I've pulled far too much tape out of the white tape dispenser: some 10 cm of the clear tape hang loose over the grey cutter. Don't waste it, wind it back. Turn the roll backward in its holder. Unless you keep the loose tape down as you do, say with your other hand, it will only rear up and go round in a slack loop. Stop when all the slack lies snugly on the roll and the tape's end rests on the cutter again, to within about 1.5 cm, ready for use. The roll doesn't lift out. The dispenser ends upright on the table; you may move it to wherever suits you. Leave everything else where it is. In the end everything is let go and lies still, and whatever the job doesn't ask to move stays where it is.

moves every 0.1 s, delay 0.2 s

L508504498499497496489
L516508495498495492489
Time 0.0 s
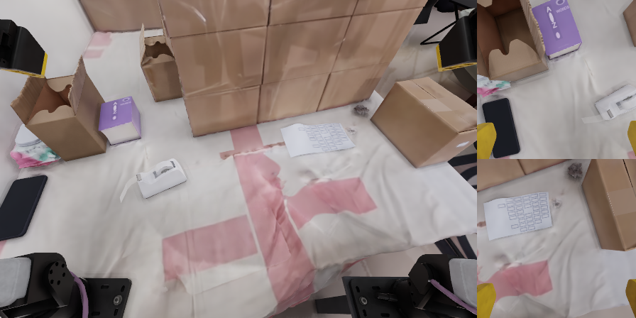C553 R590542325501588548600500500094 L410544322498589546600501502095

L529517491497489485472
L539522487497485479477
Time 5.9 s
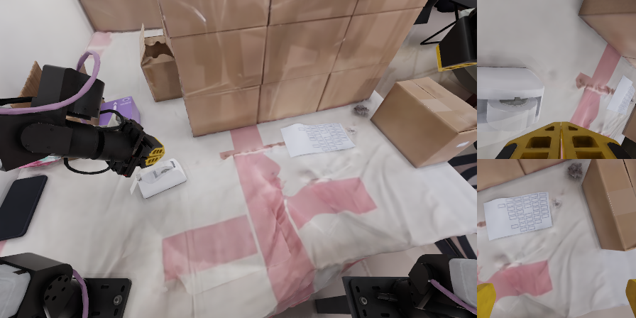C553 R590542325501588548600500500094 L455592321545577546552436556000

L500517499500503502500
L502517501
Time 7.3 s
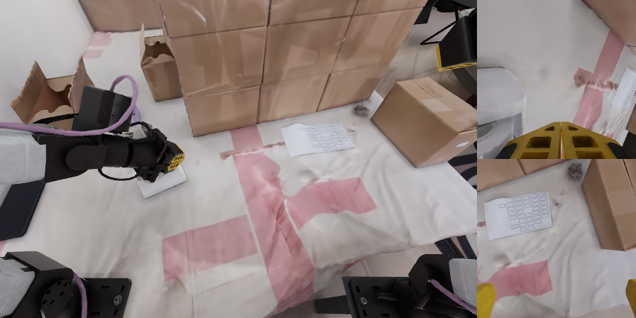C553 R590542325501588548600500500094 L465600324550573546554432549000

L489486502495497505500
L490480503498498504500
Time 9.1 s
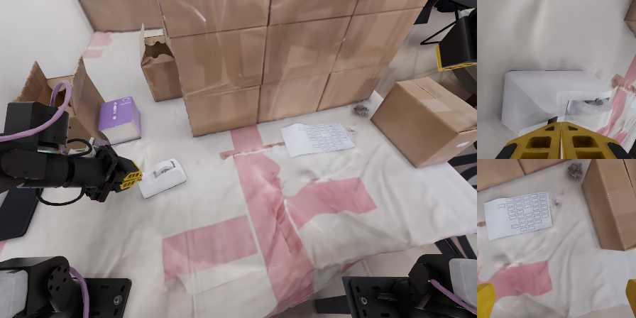C553 R590542325501588548600500500094 L442601312546577544553436556000

L495466499
L496470501
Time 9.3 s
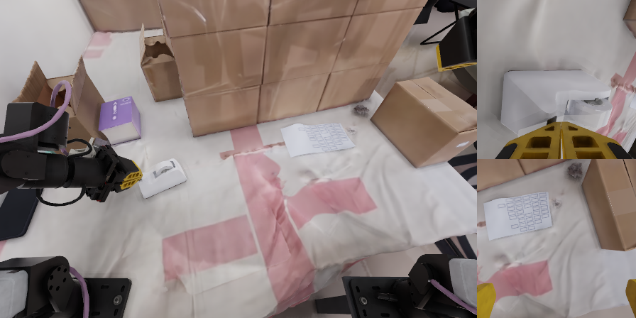C553 R590542325501588548600500500094 L442600312546577544553436556000

L498483498
L498498495497502501500
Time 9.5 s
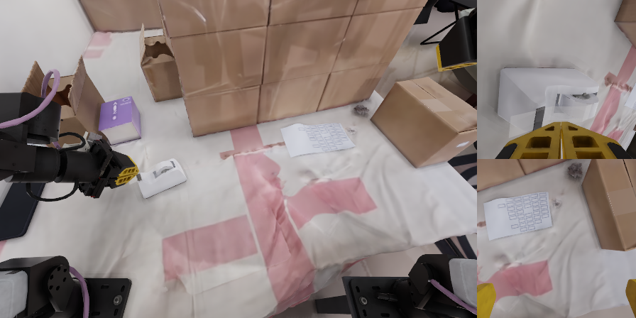C553 R590542325501588548600500500094 L441595313546577545554436555000

L498501496497502501500
L498499499
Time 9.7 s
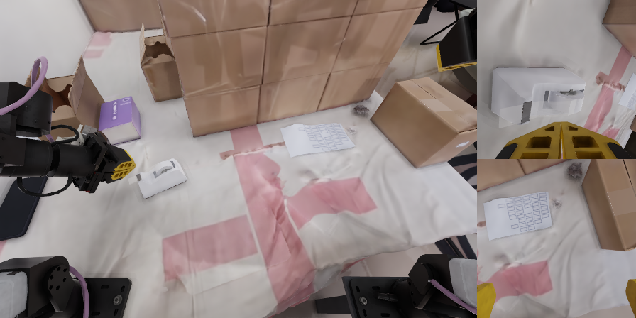C553 R590542325501588548600500500094 L441592313546577545554436555000

L499498500
L499497502
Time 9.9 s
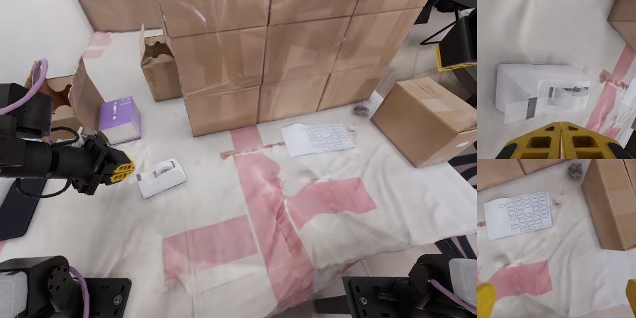C553 R590542325501588548600500500094 L441593312546577544554437555000

L499497502
L499498502
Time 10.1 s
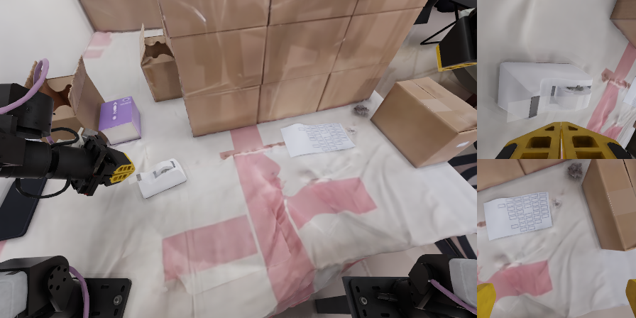C553 R590542325501588548600500500094 L441593312546578543555437555000

hold
hold
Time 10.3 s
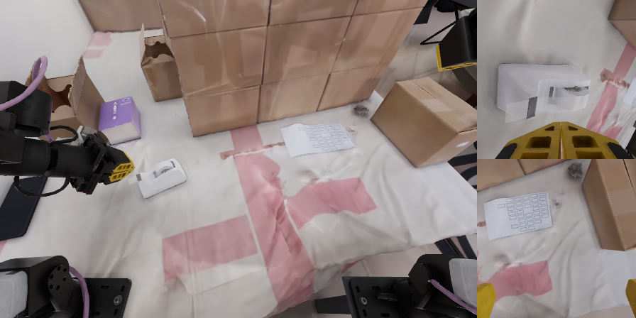C553 R590542325501588548600500500094 L441593312546578543555437555000

hold
hold
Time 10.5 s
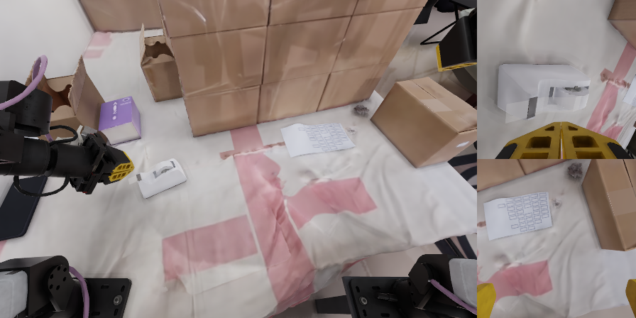C553 R590542325501588548600500500094 L441592312546578543555437555000

L513495507
L525490514
L525489515
L525491520501495501500
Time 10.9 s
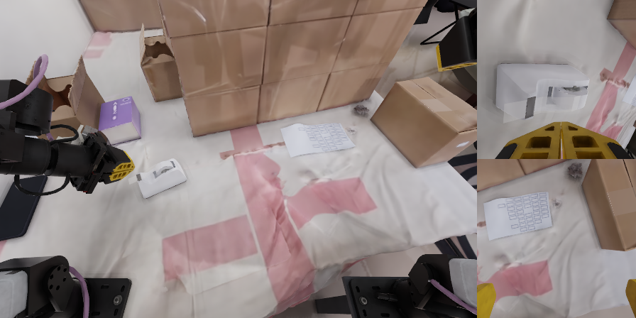C553 R590542325501588548600500500094 L443592312547578542556437554000

L526494523501493501500
L527496523501494501500
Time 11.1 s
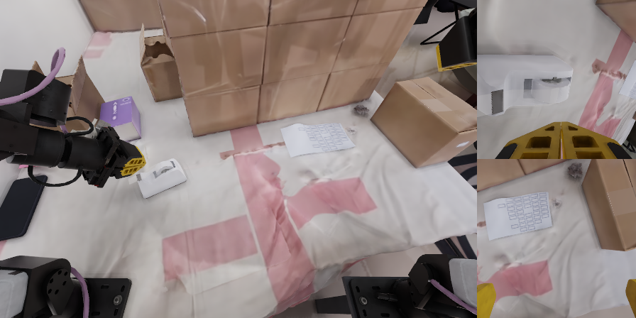C553 R590542325501588548600500500094 L448590314548578540557437553000

L525500524502493501500
L524504525503493501500
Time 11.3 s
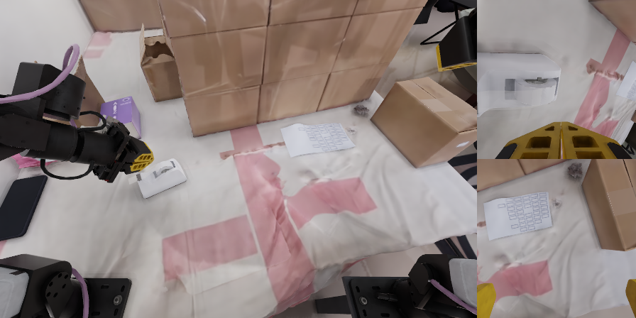C553 R590542325501588548600500500094 L453590316548578539558438553000

L512509517503494501500
L499512511503494500500
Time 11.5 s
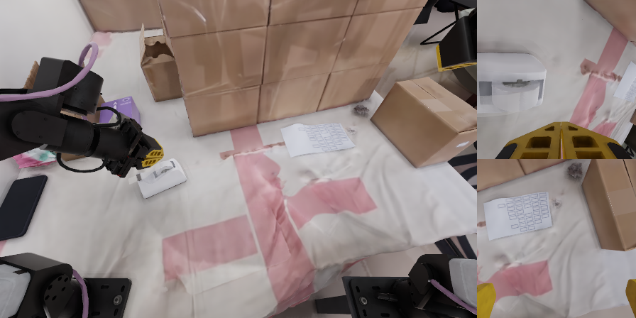C553 R590542325501588548600500500094 L457590319547579539558439554000

L489512504503494500500
L484519498502495501500
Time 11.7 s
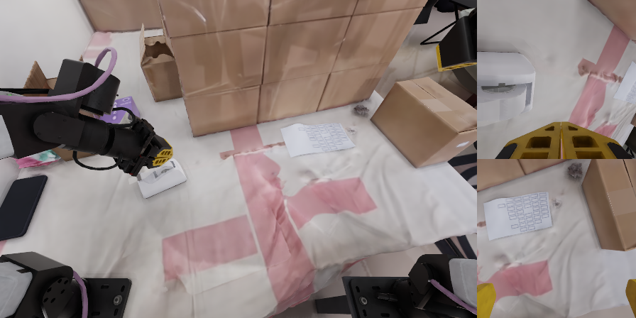C553 R590542325501588548600500500094 L460592321548579539558439554000

L483522493501496501500
L484520492503498501500
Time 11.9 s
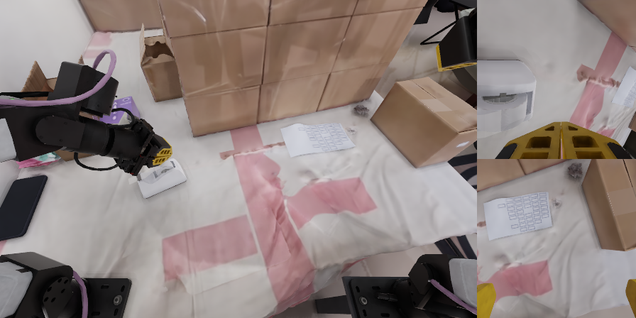C553 R590542325501588548600500500094 L459593321547578541556438555000

L488519491503499500500
L490518490504500500500
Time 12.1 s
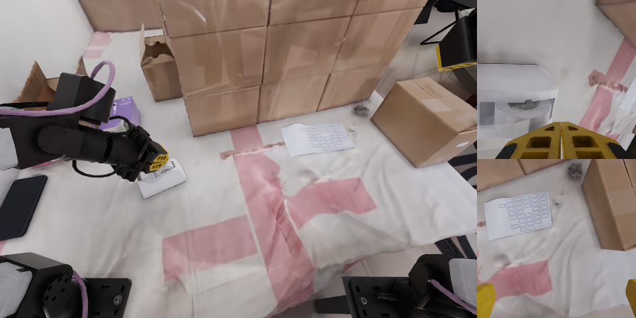C553 R590542325501588548600500500094 L456597320545579541555439557000

L495518492
L499519493
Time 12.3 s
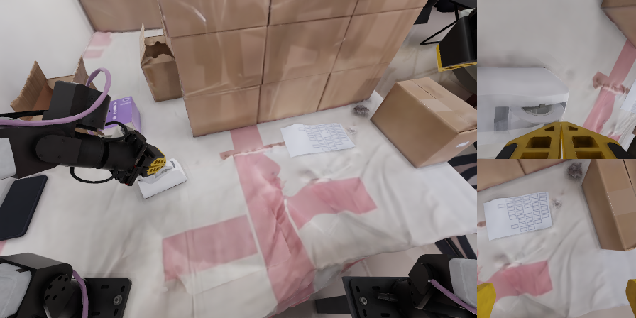C553 R590542325501588548600500500094 L455598319546578542555438556000

L503519495497499503500
L505519496496499504500
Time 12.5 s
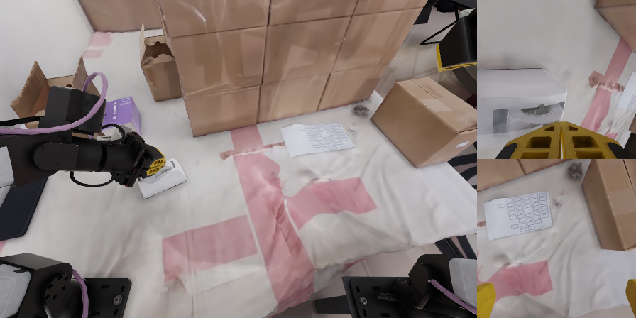C553 R590542325501588548600500500094 L455598320548575545554434552000

L506519497495498504500
L506518496494497504500
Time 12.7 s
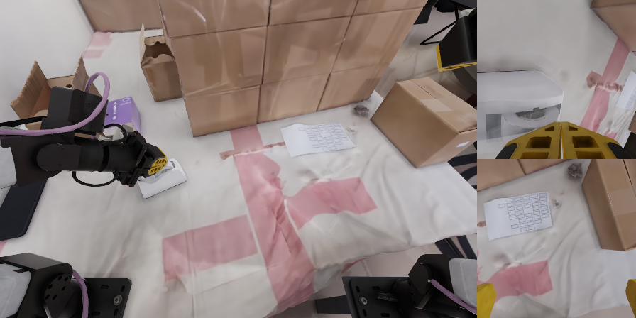C553 R590542325501588548600500500094 L456598321549574546554433551000

L504514497493496504500
L502510498493496504500
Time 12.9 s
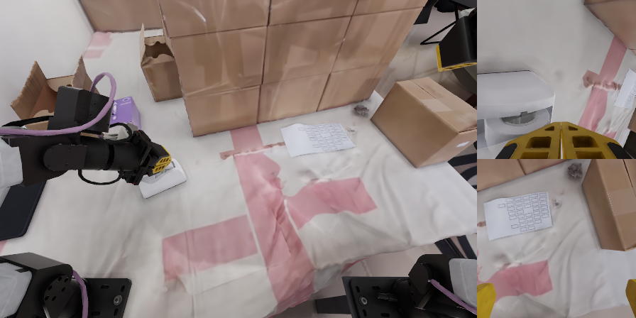C553 R590542325501588548600500500094 L458598322550573546554432549000

L502504500493496504500
L503499502494496504500
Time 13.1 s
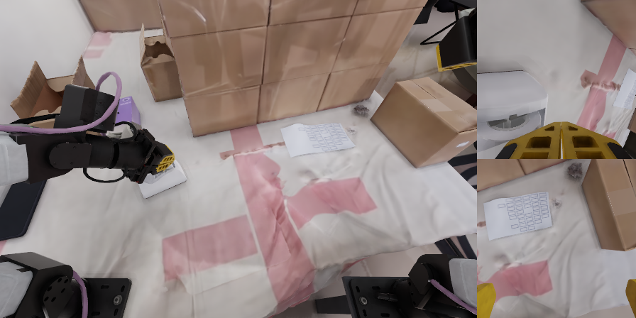C553 R590542325501588548600500500094 L459598322550573546554432549000

L507492504496497503500
L510487506498497502500
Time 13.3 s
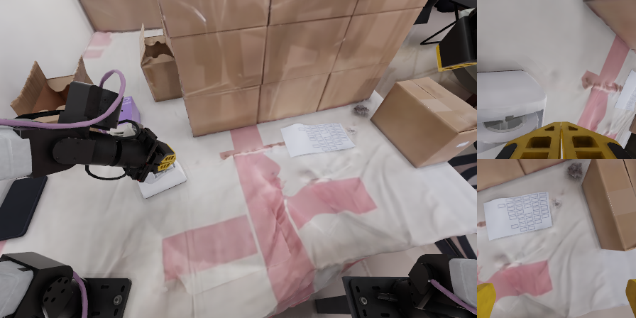C553 R590542325501588548600500500094 L460598323548576544555435552000

L506486503498497502500
L500488499498496502500
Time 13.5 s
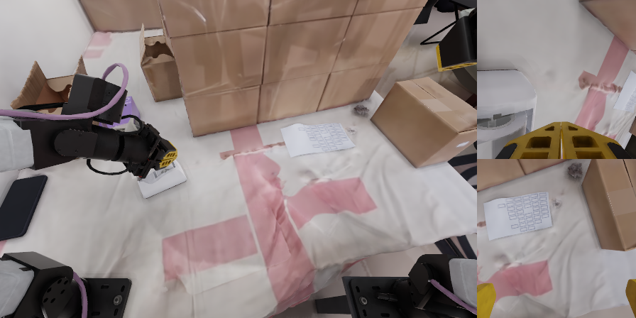C553 R590542325501588548600500500094 L462596324548576543555436553000

L483495490497496502500
L470500482498497502500
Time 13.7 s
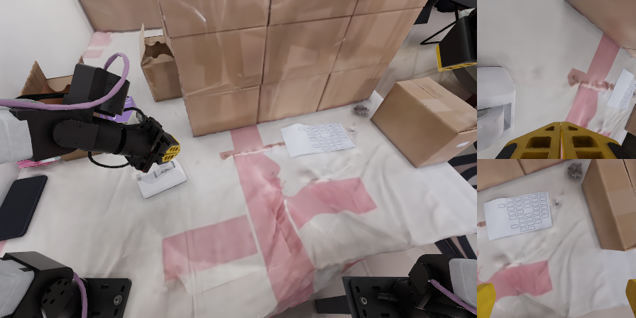C553 R590542325501588548600500500094 L463593325548576543555435552000

L460504477499498502500
L459512472
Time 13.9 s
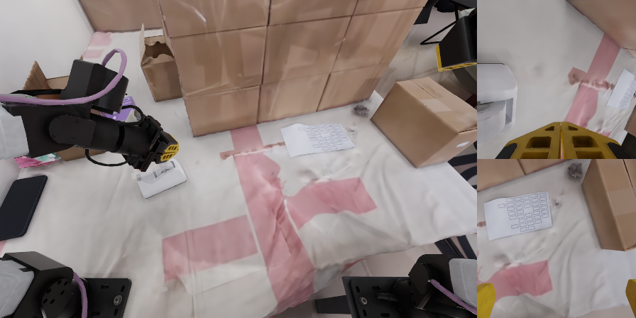C553 R590542325501588548600500500094 L461592324547577543555436554000

L464521469497502502500
L468524470497504502500
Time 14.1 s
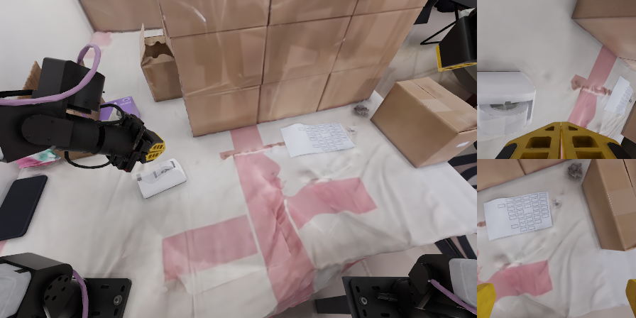C553 R590542325501588548600500500094 L454590323545576547553435555000

L476523473498504501500
L483522478499505501500
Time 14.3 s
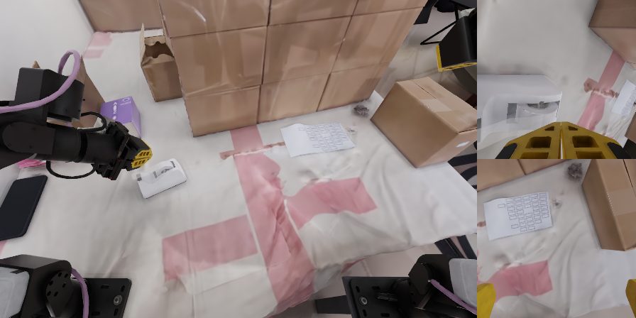C553 R590542325501588548600500500094 L447592319544577546553436556000

L493521483499505500500
L498521487499504500500
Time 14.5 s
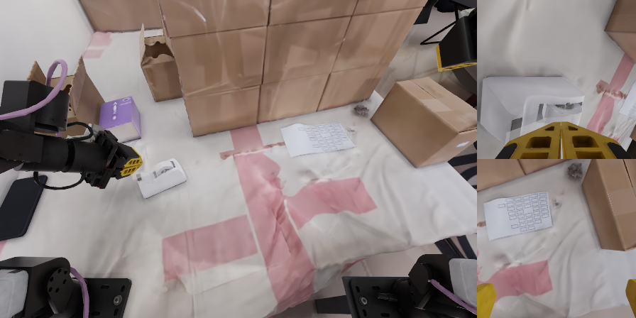C553 R590542325501588548600500500094 L442595316543578546553437557000

L502519490500504500500
L503519493
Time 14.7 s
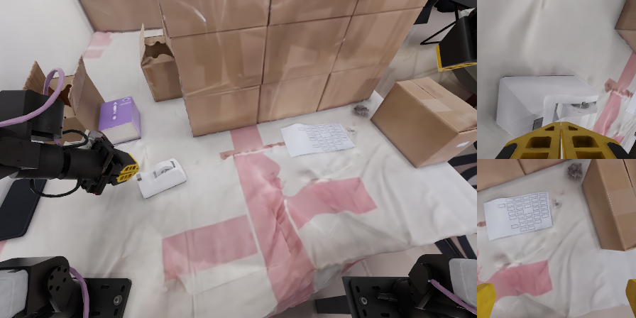C553 R590542325501588548600500500094 L441598314544578544554437557000

L501505497
L499493500
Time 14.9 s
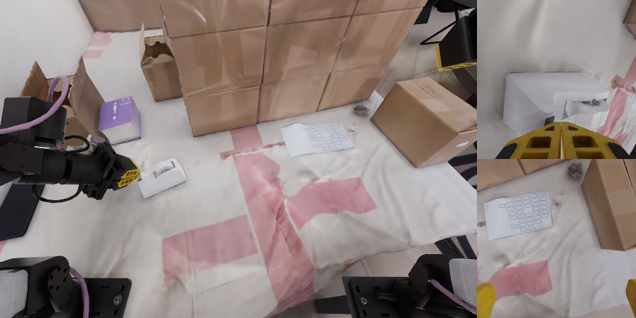C553 R590542325501588548600500500094 L441600312545578543555438556000

L498479499
L497467499
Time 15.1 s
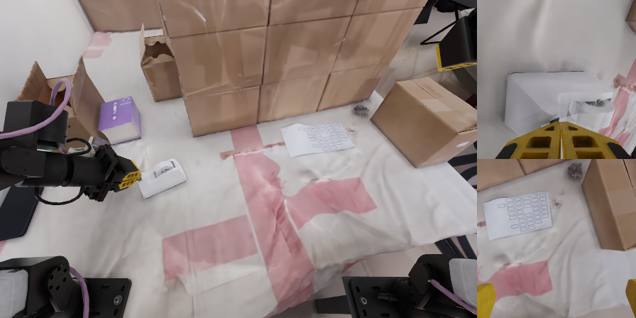C553 R590542325501588548600500500094 L441601312545578543555437555000

L499474497
L500488494
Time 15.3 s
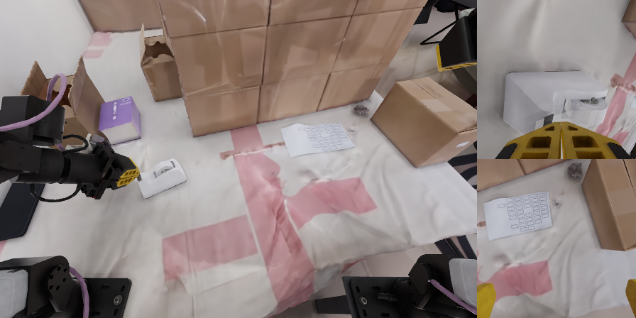C553 R590542325501588548600500500094 L441597313545578544555437555000

L501502491496500500500
L500505493496500500500
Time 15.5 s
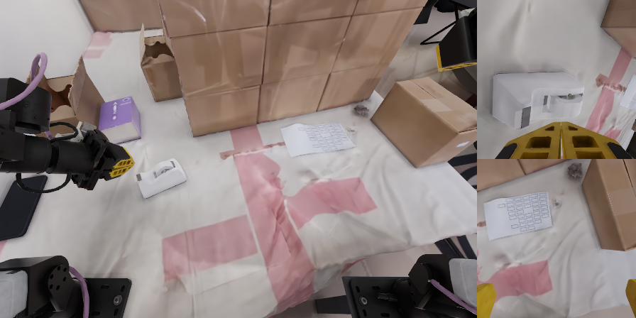C553 R590542325501588548600500500094 L440592314545577546555436553000

L500503496
L500502497
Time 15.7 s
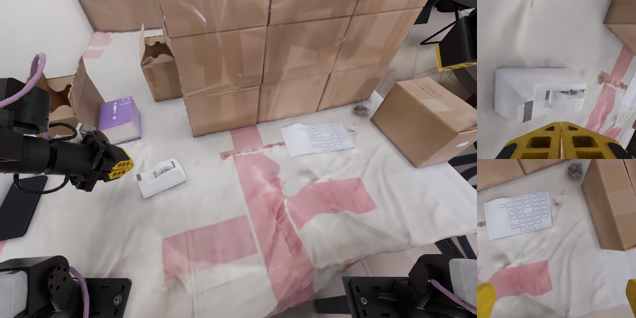C553 R590542325501588548600500500094 L440592313545577544555437554000

L500502498
hold
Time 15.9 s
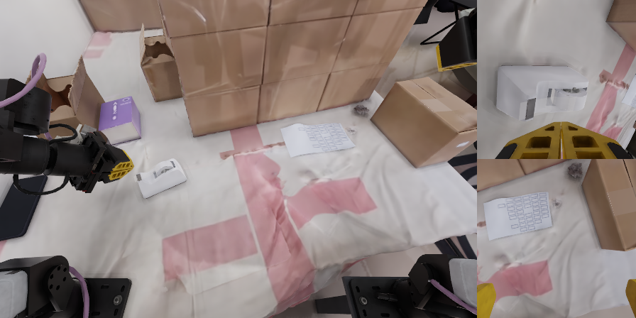C553 R590542325501588548600500500094 L440592312545578543555437555000

hold
hold
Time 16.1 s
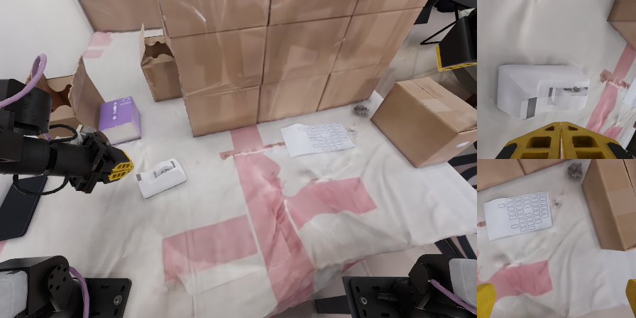C553 R590542325501588548600500500094 L440592312545578543555438555000

L498492499500500500520
L496483498500500500520
L493468497501500500540
L491456496502500500536
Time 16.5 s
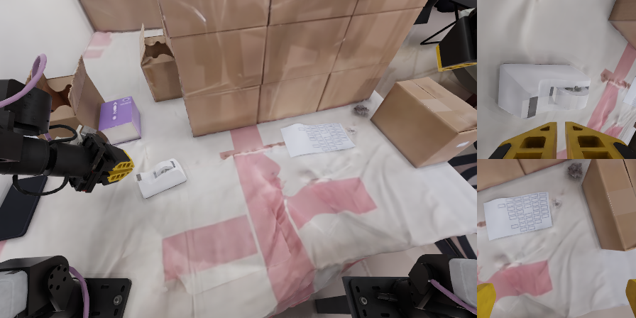C553 R590542325501588548600500500094 L440592312545579542555438556012

L490453492501501499540
L491456488499502499540
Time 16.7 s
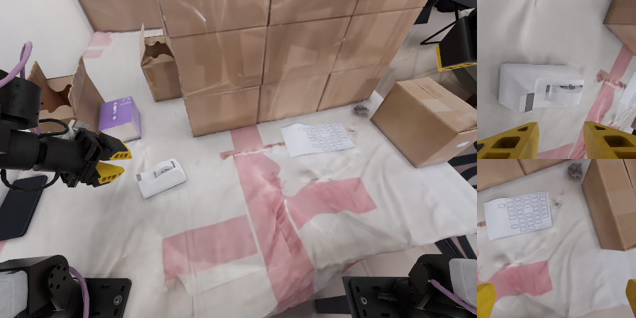C553 R590542325501588548600500500094 L438587312544578544555438556041

L494467485497502499531
L497475485496503499514
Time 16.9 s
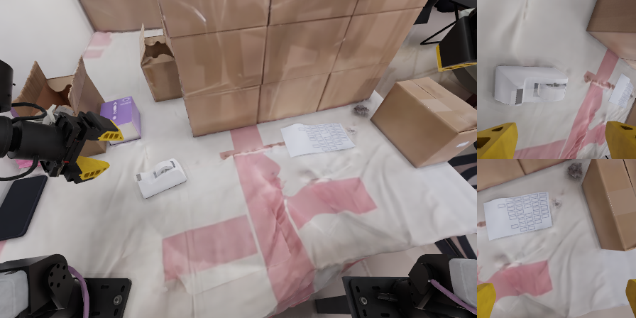C553 R590542325501588548600500500094 L436578313544577547555436554072

L500488488496503498500
L501496491496502498500
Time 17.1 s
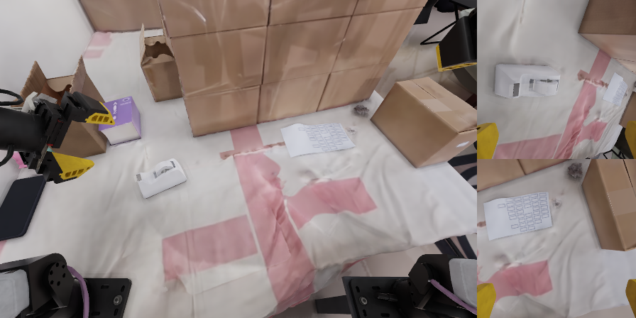C553 R590542325501588548600500500094 L434573312543577547555436554091

L503500494497502499500
L502500497
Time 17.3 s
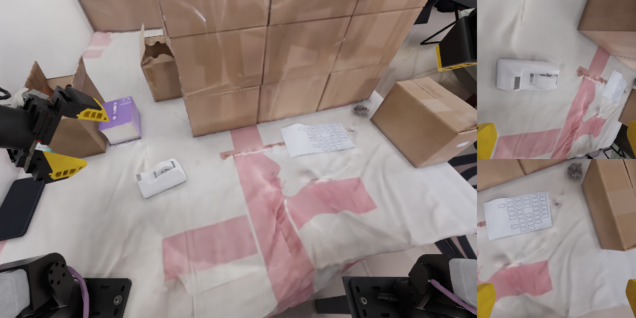C553 R590542325501588548600500500094 L434570310544577546555437554094

L502499499
L502498500
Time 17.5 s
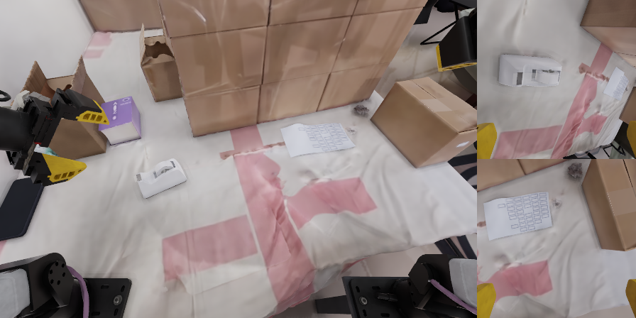C553 R590542325501588548600500500094 L434570309545578544555437555094

L501498501
L501498501
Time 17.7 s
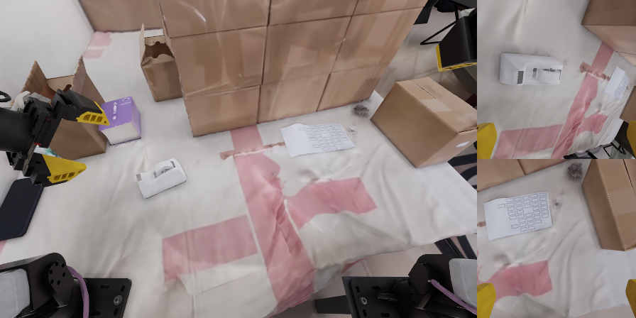C553 R590542325501588548600500500094 L434570309545578543555438556094

hold
hold
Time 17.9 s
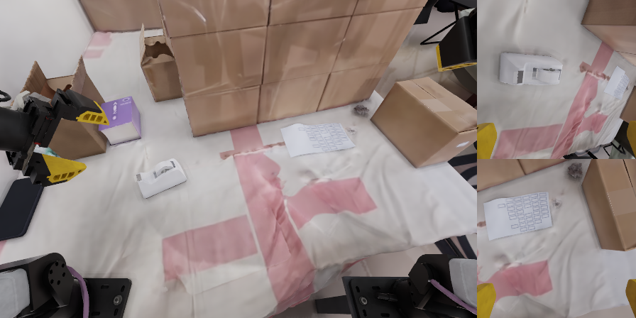C553 R590542325501588548600500500094 L434570309545578543555438555094

hold
hold
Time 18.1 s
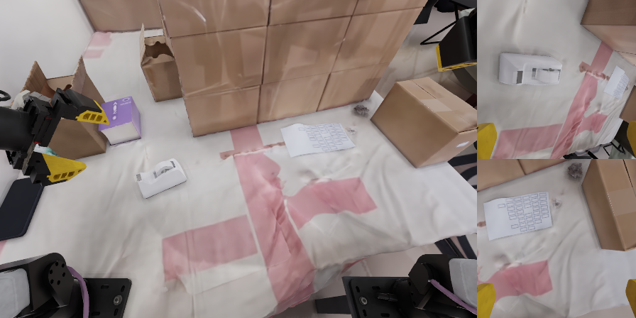C553 R590542325501588548600500500094 L434570309545578543555438555094

hold
hold
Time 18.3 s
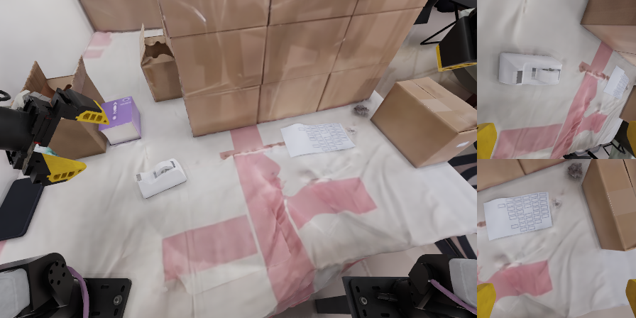C553 R590542325501588548600500500094 L434570309545578543555438555094

hold
hold
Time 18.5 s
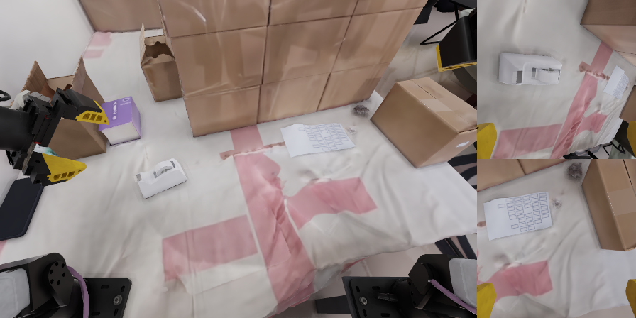C553 R590542325501588548600500500094 L434570309545578543555438555094

hold
hold
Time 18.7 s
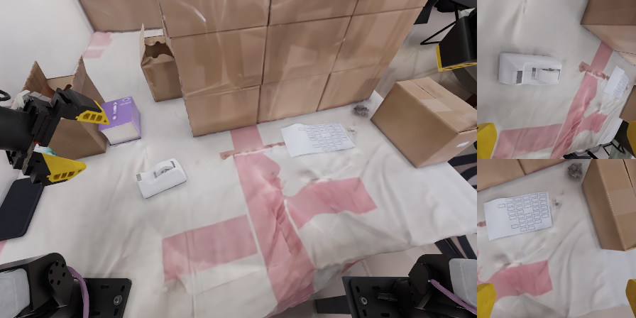C553 R590542325501588548600500500094 L434570309545578543555438555094

hold
hold
